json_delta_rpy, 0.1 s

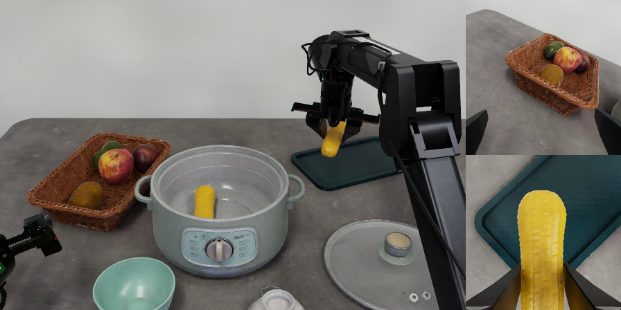R 551 -239 108, 39 -14 -91, -38 -92 -2, 33. L 239 305 117, 97 -1 -23, 8 -93 37, 88. Camera -331 -7 581, 86 -2 -50, -2 -100 0

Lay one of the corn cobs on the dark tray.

{"right": {"position": {"x": 8.9, "y": -6.6, "z": -9.1}, "rotation": {"roll": 0.5, "pitch": -0.1, "yaw": -1.1}, "grip": 0.00}}
